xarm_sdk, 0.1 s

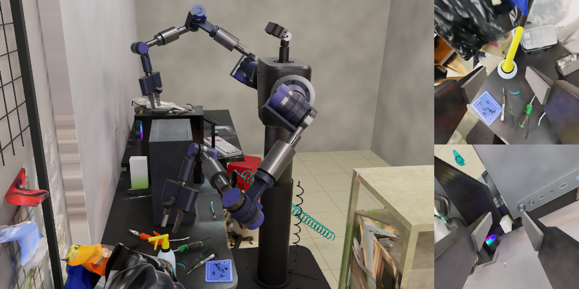R 531 -384 535, -17 0 -99, 49 87 -8, 44. L 468 393 254, 33 29 -90, 66 -75 0, 58. Camera 431 1775 1091, -10 -93 -34, -99 11 0
right.set_servo_cartesian([531.5, -384.4, 535.4, -175.1, -8.3, 149.8])
right.set_gripper_position(419)
left.set_servo_cartesian([468.3, 392.9, 253.9, -179.8, -26.1, 41.4])
left.set_gripper_position(548)

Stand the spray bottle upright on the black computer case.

right.set_servo_cartesian([529.5, -383.9, 533.6, -175.0, -8.3, 149.7])
right.set_gripper_position(427)
left.set_servo_cartesian([472.5, 394.7, 241.3, -179.8, -26.1, 43.9])
left.set_gripper_position(547)
